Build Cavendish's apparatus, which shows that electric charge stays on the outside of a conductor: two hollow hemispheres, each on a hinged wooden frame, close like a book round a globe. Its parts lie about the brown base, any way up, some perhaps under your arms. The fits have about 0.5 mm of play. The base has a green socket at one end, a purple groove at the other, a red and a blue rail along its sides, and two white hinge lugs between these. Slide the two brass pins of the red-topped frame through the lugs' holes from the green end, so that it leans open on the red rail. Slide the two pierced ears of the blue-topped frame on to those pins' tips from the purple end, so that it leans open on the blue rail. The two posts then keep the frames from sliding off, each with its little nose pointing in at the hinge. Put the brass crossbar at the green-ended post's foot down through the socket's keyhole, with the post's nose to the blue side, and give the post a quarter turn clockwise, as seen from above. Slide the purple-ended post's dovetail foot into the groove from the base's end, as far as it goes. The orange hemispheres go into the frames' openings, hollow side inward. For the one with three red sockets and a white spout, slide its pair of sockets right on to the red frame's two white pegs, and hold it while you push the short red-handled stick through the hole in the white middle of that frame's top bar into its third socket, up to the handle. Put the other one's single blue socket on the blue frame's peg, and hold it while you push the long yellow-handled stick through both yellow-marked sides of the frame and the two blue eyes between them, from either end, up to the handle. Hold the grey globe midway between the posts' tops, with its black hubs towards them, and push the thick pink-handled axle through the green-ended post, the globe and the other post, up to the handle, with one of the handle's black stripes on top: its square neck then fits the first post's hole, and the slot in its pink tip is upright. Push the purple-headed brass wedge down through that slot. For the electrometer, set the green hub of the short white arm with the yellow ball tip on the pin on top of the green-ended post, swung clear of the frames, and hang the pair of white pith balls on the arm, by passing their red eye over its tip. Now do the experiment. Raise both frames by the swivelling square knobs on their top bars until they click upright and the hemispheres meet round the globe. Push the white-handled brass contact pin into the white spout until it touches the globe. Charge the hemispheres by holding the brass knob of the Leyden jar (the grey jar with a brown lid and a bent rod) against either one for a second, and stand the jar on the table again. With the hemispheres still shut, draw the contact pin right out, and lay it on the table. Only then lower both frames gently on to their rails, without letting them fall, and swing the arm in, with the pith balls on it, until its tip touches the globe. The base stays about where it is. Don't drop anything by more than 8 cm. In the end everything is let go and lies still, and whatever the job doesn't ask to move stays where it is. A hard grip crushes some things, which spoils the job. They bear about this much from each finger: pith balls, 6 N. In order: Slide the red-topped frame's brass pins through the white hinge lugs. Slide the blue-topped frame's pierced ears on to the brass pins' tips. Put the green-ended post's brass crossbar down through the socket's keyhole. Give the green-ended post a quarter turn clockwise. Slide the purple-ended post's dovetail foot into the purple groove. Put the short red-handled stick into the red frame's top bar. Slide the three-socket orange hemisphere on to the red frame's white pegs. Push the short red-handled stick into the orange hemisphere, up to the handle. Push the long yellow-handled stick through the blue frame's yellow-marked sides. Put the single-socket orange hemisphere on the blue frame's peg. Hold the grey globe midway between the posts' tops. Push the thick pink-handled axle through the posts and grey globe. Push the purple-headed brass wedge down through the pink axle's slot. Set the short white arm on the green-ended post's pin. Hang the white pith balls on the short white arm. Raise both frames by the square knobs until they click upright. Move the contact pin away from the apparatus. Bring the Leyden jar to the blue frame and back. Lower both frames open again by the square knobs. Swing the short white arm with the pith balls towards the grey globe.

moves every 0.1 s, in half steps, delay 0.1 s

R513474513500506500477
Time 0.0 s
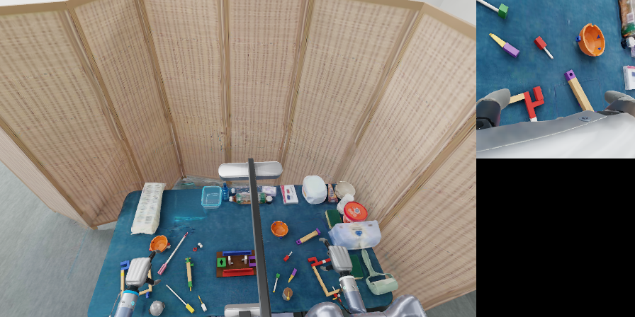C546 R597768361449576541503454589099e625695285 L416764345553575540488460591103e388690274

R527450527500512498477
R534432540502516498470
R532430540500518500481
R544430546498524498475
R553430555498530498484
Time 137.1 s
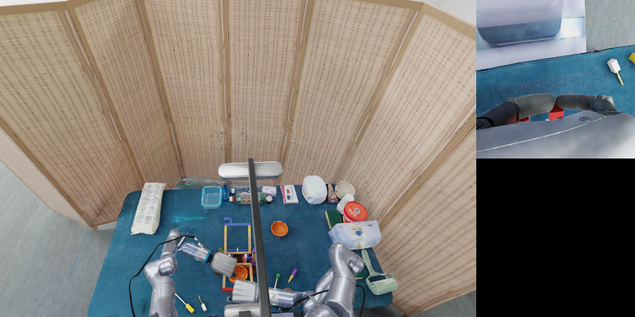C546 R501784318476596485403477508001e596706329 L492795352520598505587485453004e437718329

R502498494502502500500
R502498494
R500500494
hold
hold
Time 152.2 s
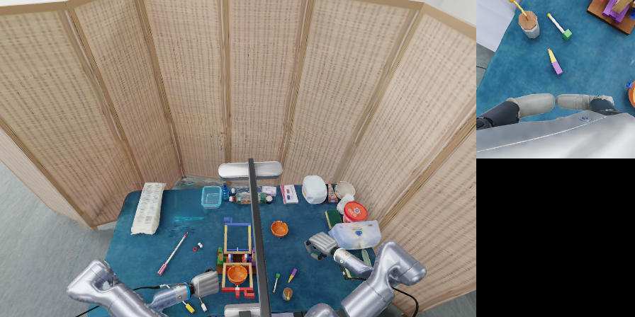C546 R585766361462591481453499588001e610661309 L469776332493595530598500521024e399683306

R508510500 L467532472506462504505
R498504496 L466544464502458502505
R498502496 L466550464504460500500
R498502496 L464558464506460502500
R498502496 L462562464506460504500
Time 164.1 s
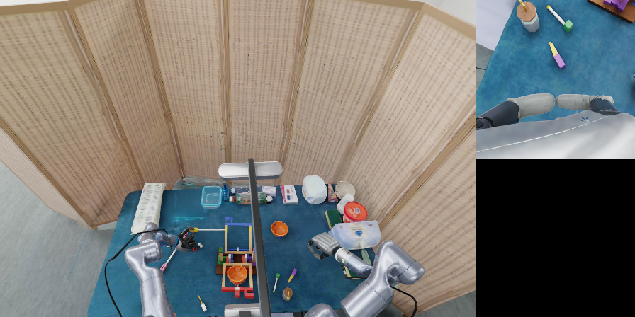C546 R586768361462591480455501589001e610663310 L444789402549507587502600490014e428695332

L492502500
L498504498
L500504496
L500502496
hold
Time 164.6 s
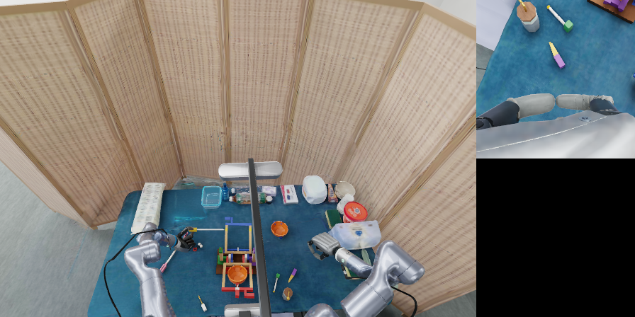C546 R586768361462591480455501589001e610663310 L443790402549507587502599490014e427695332

hold
hold
L502496504502502500490
L504492506504502500490
L504494506
L502496502
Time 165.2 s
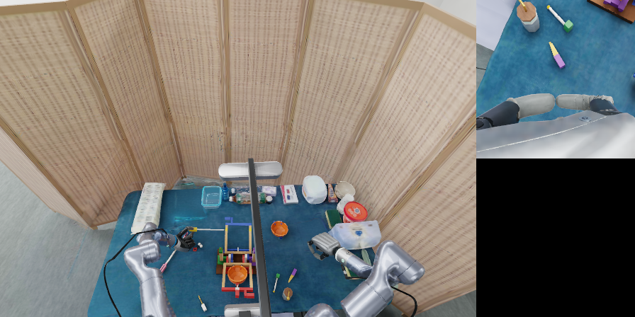C546 R586768361462591480455501589001e610663310 L443789402550507586501600492014e427695332

L504498502
L504498502
L504498502
L506500502
L506500500
L506500500
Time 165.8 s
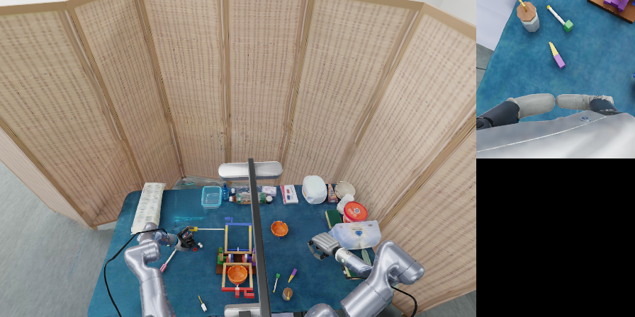C546 R586768361462591480455501589001e610663310 L444789402550506586502600492014e427695332

L504500500
L504498502
L506500500
L508500500
L508500500
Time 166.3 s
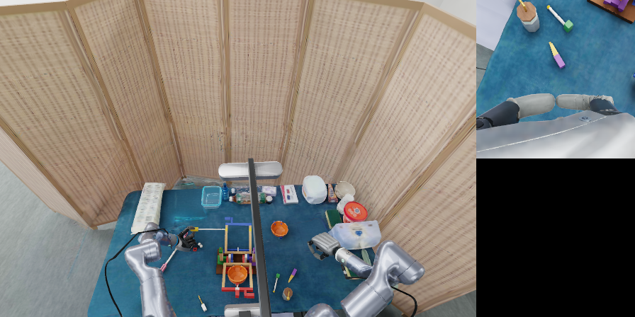C546 R586768361462591480455501589001e610663310 L446789402550506586502600492014e428694332

L510500501
L508500500
L506500498
hold
hold
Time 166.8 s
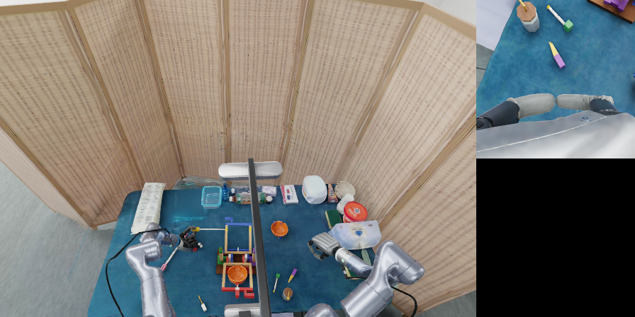C546 R586768361462591480455501589001e610663311 L446789402550506586502600492014e428694332

hold
hold
R485512523502494496507
R470524547504490492507
R461524554504490494500
R463524554504492492506
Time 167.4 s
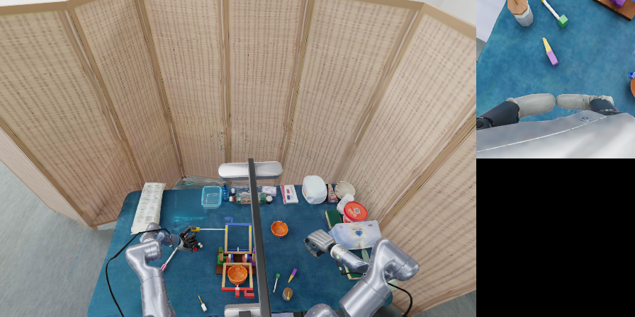C546 R582771367467592480450501587001e609666314 L447789402550506586502600492014e429694332

R463528556505490490506
R461524552504490494505
R463526554504490492507
R463528556505492490507
R461524554504492492505
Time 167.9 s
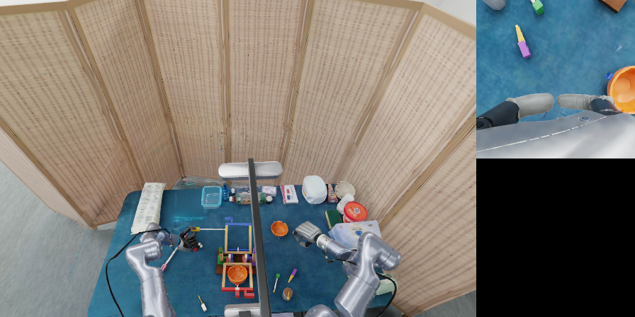C546 R574778381477596482443502582005e604672323 L447789402550506586502600492014e429694332

R461524552504490492507
R461528556504490492507
R461526552504490492505
R463526552504490492507
R463526556505490490507
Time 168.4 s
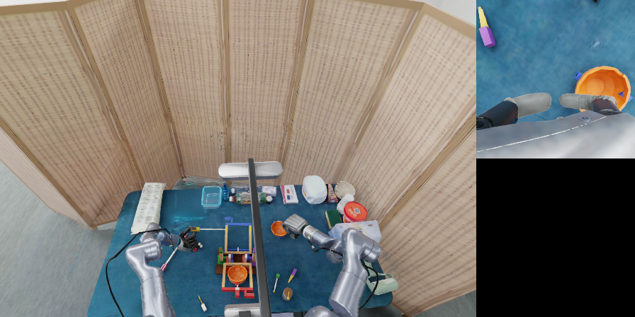C546 R565784395485598484437503578011e596680331 L447789402550506586502600492014e429694332

R463526552504490492505
R461526552504490492508
R463528552505490490507
R464524548505490490505
R481516527502494494500
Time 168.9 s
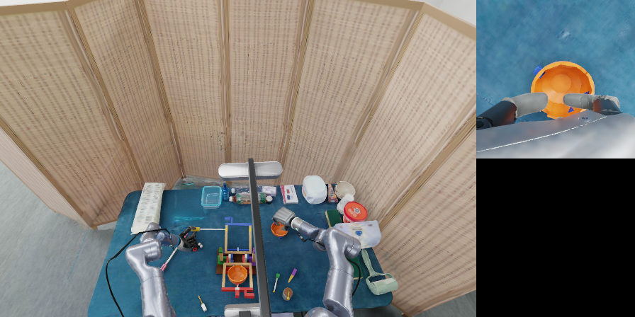C546 R555791409494599487431505572016e587690337 L447789402550506586502600492014e429694332

R487514521502494494508
R487516523502496494508
R481514523502494494505
R485512519500496496500
R491510516
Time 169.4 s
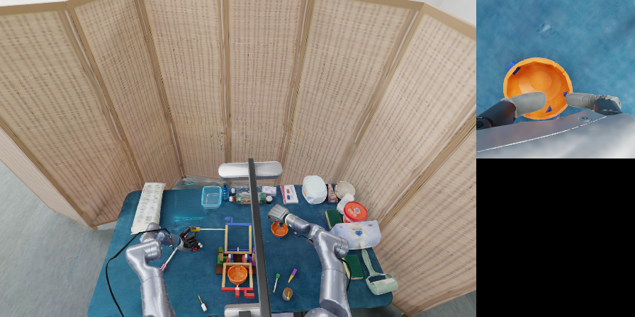C546 R552794414497599488429506570021e581695338 L447789402550506586502600492014e429694332

R493510512502496496500
R494508510
R492506510
R491506512500496496500
R494506510
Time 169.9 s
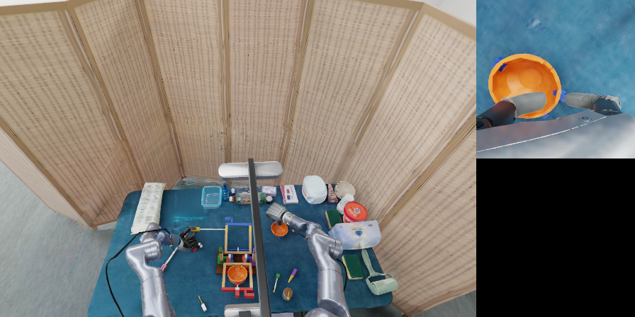C546 R551795417499599489428507569021e578699339 L447789402550506586502600492014e429694332

R496504504
hold
hold
hold
R498524498
R498544496
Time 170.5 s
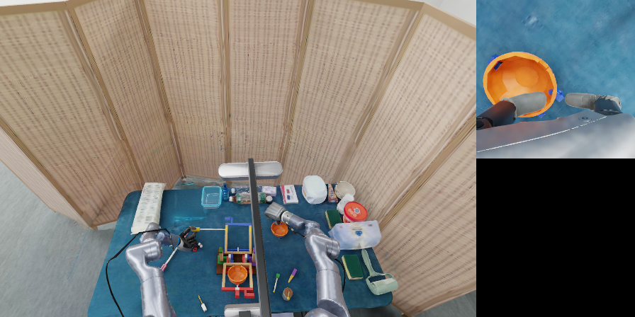C546 R550798418500599489428507569021e576702339 L447789402550506586502600492014e429694332

R503546490
R502530494
R502512500502500500476
R502504498500500500476
R500500500500502502494
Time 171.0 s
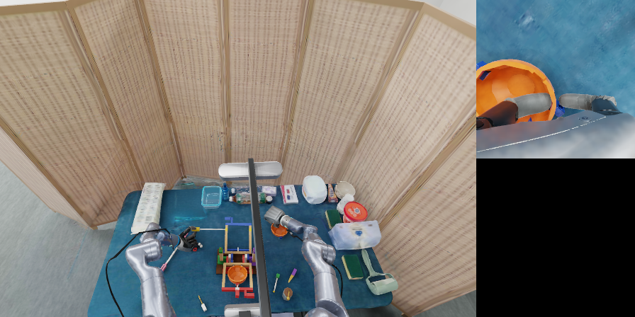C546 R550803416501599489427508568003e575708337 L447789402550506586502600492014e429694332

hold
hold
hold
R502478500
R502456500
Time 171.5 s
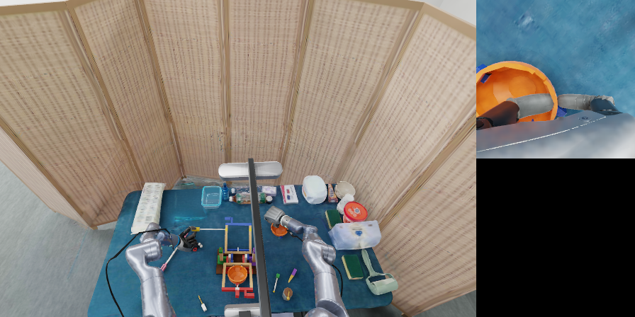C546 R551801416501599489427508568003e576704338 L447789402550506586502600492014e429694332

R498438506
R496438504
R498464502
R500486504
hold
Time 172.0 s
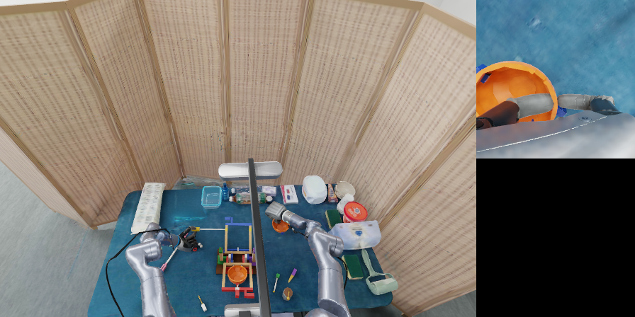C546 R550792417500599489428507569003e579693339 L447789402550506586502600492014e429694332

hold
hold
R482462493504500500500
R469424488508500500500
R454398490508504506500
R457400488508504504500
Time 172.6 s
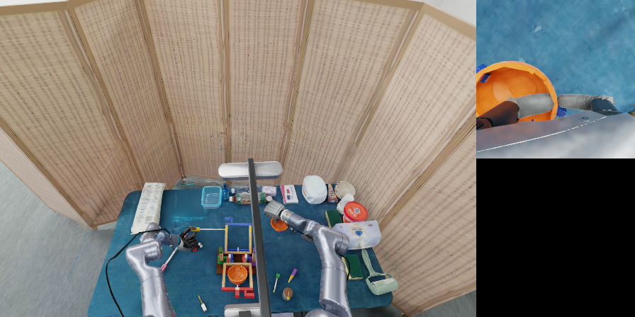C546 R546780415501600495427505568003e580683338 L447789402550506586502600492014e429694332

R453408482510504505500
R447410481512504505500
R437422477514506505500
R433430475516506503500
R435450473514506503500
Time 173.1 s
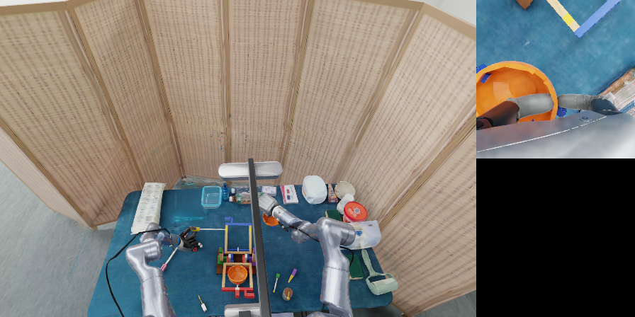C546 R531760409500600506429496570003e574666336 L447789402550506586502600492014e429694332

R439462477516504503500
R449476479514504503500
R443490475514504503500
R439496475516504501500
R441502473514502501500
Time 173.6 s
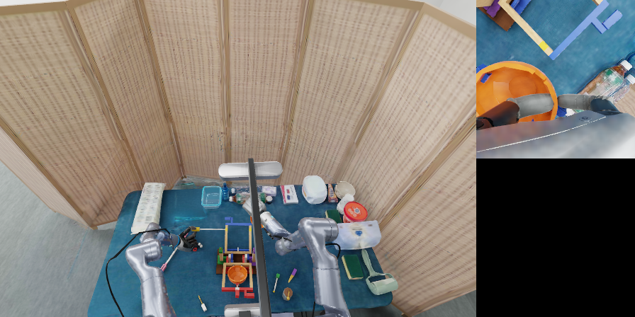C546 R517754403500598520431485571003e560664336 L447789402550506586502600492014e429694332

R443516477514502503500
R443530479514504503500
R449532477510502501500
R455538484510502501500
R461550488512502501500
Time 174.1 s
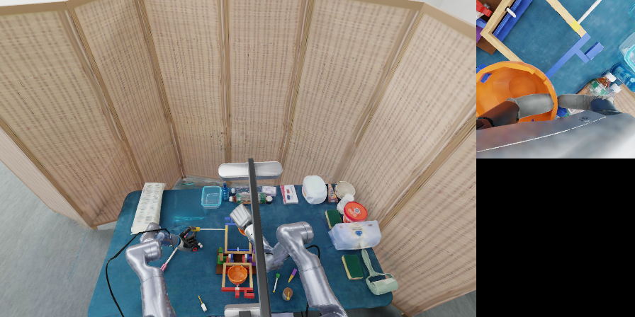C546 R504760399500595531433477570003e546677338 L447789402550506586502600492014e429694332

R463556482508500500500
R469556488508502502500
R476556497508502502500
R480556495506502500500
R488534497
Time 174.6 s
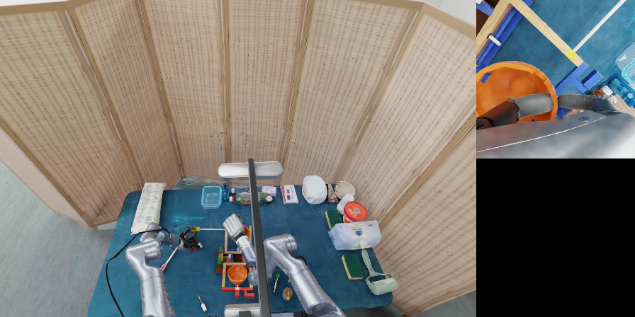C546 R496775396499593537433472569003e538694337 L447789402550506586502600492014e429694332

R496526504
R499524510
R500526508
R500522506
R500518506
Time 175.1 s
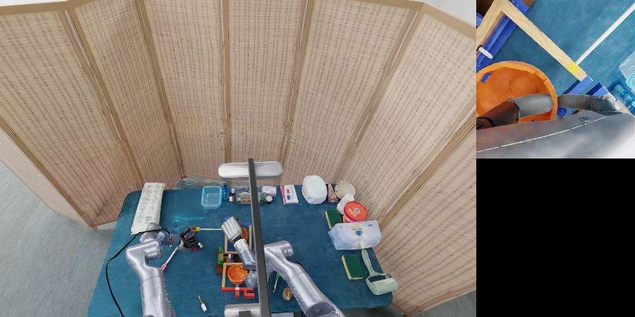C546 R495781398499592538434471569003e537702335 L447789402550506586502600492014e429694332

R500516504
R502516504
R502514504
R502514504
R502508504
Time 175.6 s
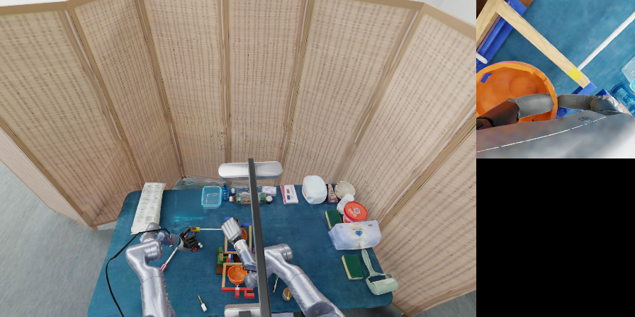C546 R494784399499592538434471569003e537705334 L447789402550506586502600492014e429694332

R502504502
hold
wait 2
R502506502502500498500
R500512504
R500512504
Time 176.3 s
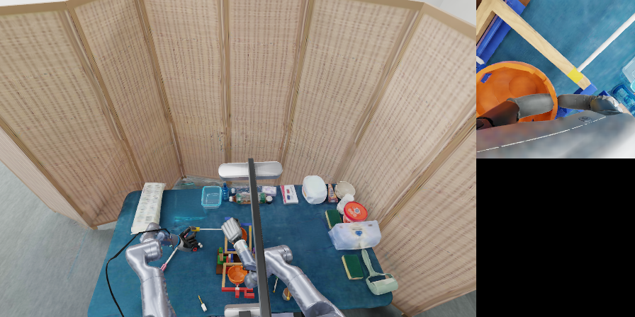C546 R494786399500592539433471569002e537708334 L447789402550506586502600492014e429694332

R502510504
R502510506
R500512504
R500510502
R502510500
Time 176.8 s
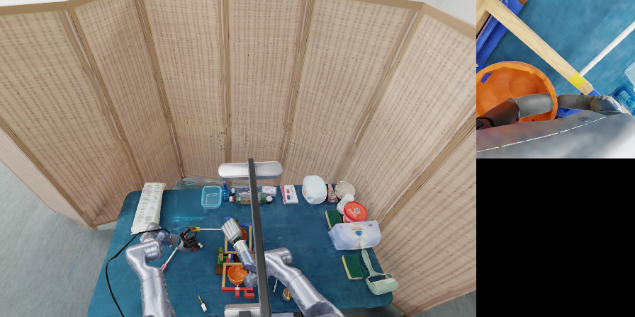C546 R494788400500592539433471569002e537710333 L447789402550506586502600492014e429694332

R502506498
R500504496
R500502496e510510501
R500504494e510510501
R500504492
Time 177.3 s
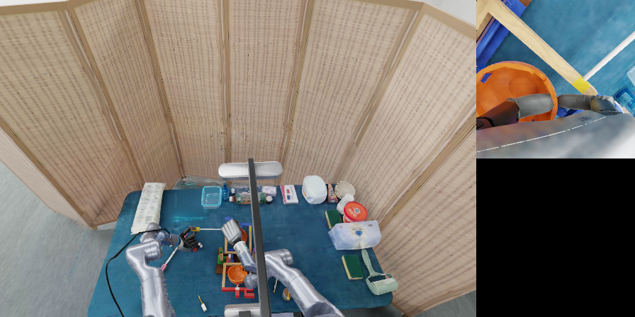C546 R495789399500592539433471568002e538711333 L447789402550506586502600492014e429694332

R501506488
R501506488
R501506490
R500504494
hold
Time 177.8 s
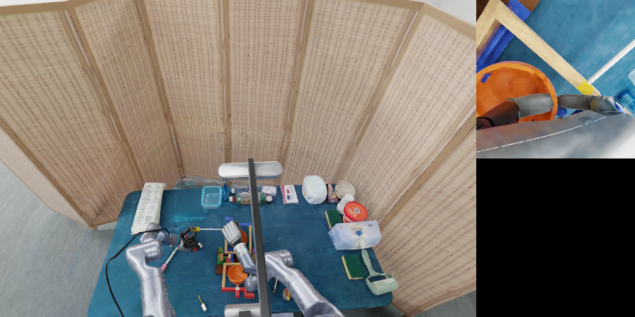C546 R494790398500592539433471568002e538712332 L447789402550506586502600492014e429693332

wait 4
L504500500
L510500499502500500490
L514500499
L516500499
L514500501
L516500501
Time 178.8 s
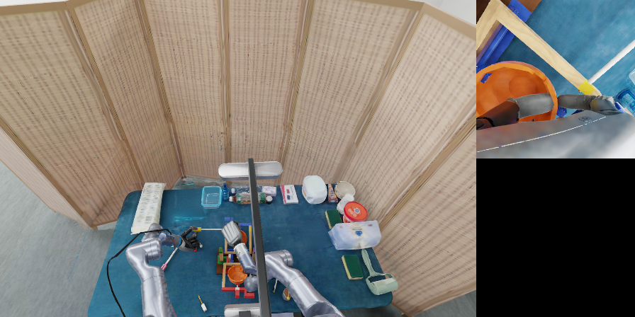C546 R495790398500592539433471569002e538712332 L449789402550506586502600493014e430692333

L520500499
L520500499
L516500499
L516500499
L514500499
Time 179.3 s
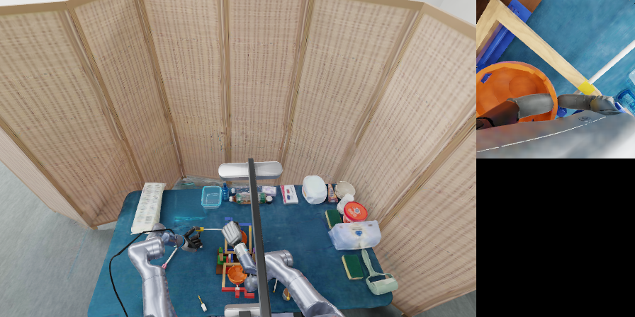C546 R495790398500592539433471569002e538712332 L453789402550505586502600493014e431691333

L512500501
L512500501
L510500501
L510500499
L508500498
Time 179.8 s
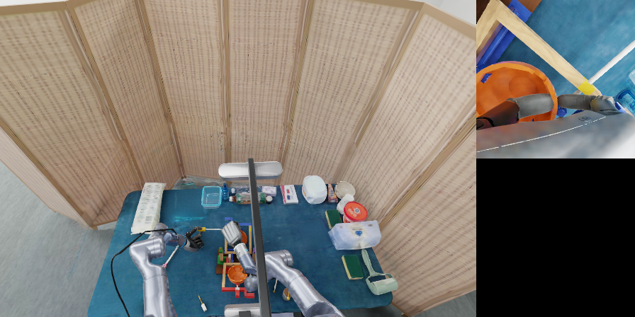C546 R495790398500592539433471569002e538712332 L455789402550506586502600493014e432691334

L508500500
L512500501
L516500501
L514500499
L516500499
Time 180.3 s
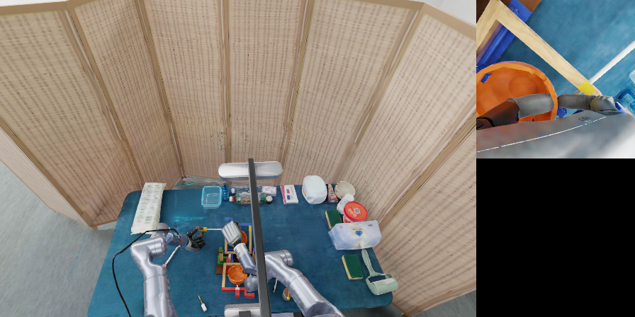C546 R495790398500592539434471569002e538712332 L457789402550506587501600493014e433690334

L518500499
L520500499
L520500499
L520500499
L520500497
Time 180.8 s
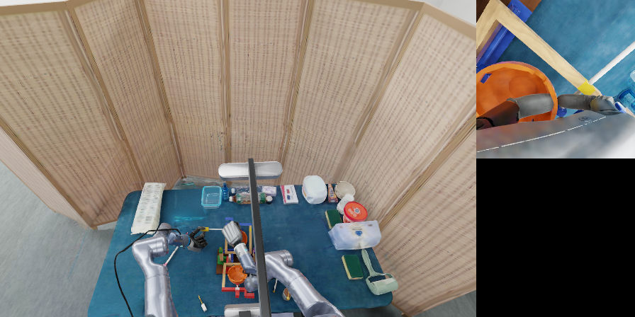C546 R495790398500592539434471569002e538712332 L459789402550506587501600493014e435689334

L522502497
L520500499
L518500499
L516500499
L518502499
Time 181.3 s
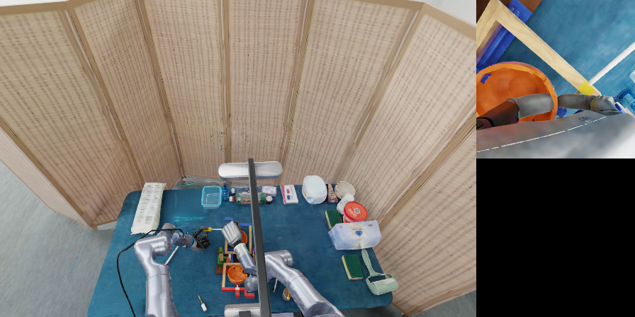C546 R495790397500592539433471569002e538712332 L463789402550505586501600493014e436689335

L518502499
L514500499
L508500498
L508500498
L512500499
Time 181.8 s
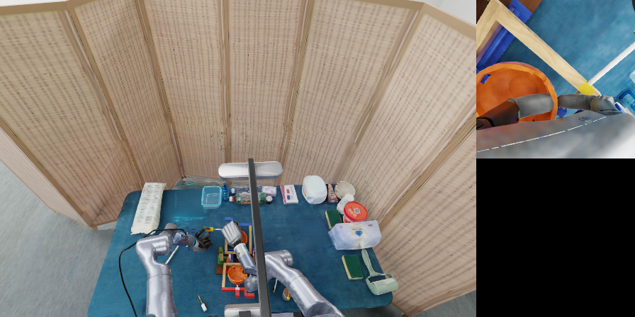C546 R495790397500592539433471569002e538712332 L465789402550505586501600493014e437688335

L514500499
L518500499
L520500499
L520500499
L524500497
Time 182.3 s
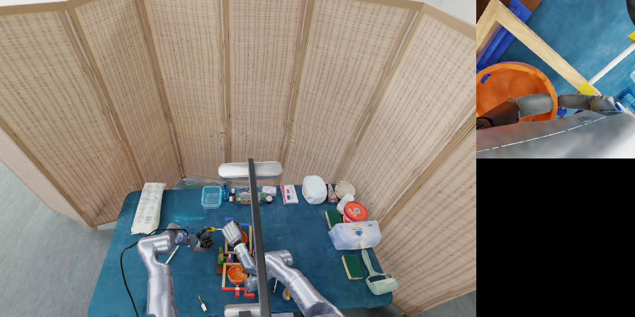C546 R495790398500592539434471569002e538712332 L466789403549506587501600493014e439688335

L528500497
L530500496
R496498500 L500500500500500500490
R494498500 L500500500
R494500500
